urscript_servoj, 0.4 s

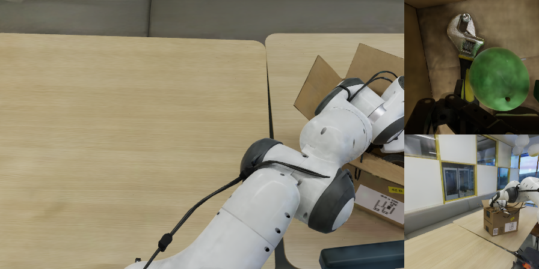R joints -35 71 -5 -55 13 121 77, 611 -444 74, 1 13 -99, 85 -52 -6, 86. Camera -196 -58 1300, 57 5 -82, 9 -100 0
servoj([-0.6062, 1.2363, -0.0907, -0.9630, 0.2345, 2.1175, 1.3466])
rq_move(9)

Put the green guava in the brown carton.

servoj([-0.5918, 0.9892, -0.1127, -1.0930, 0.2284, 1.9771, 1.3567])
rq_move(10)
